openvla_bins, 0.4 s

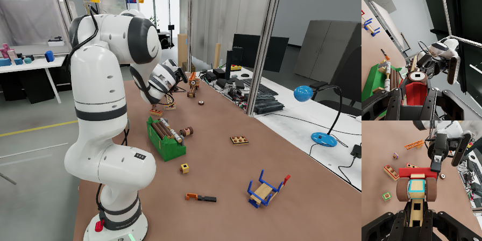R -78 -162 1118, 23 28 93, 86 -50 -6, 32. L -61 -228 1178, -6 45 -89, -46 -81 -37, 44. Camera 716, 0 -85 -53

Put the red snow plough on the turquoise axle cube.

126 126 130 128 128 128 0 127 129 124 128 128 128 11
